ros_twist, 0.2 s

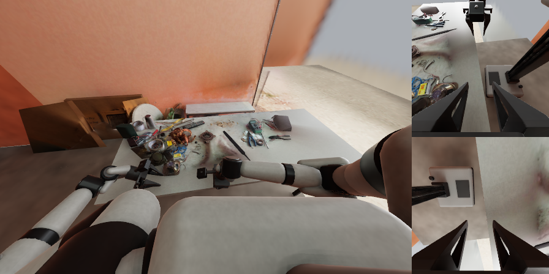R 327 -4 92, 0 9 -100, 100 0 0, 49. L 318 271 144, 0 -84 -54, -100 0 0, 46. Base. Camera 63 60 691, 70 0 -72, 0 -100 1

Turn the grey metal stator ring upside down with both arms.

right_twist: {linear: {x: 0.000, y: 0.000, z: 0.000}, angular: {x: 0.00, y: 0.00, z: 0.00}}
right_gripper: {position: 0.049}
left_twist: {linear: {x: 0.000, y: 0.000, z: 0.000}, angular: {x: 0.00, y: 0.00, z: 0.00}}
left_gripper: {position: 0.048}
cmd_vel: {linear: {x: 0.050, y: 0.013}, angular: {z: -0.03}}
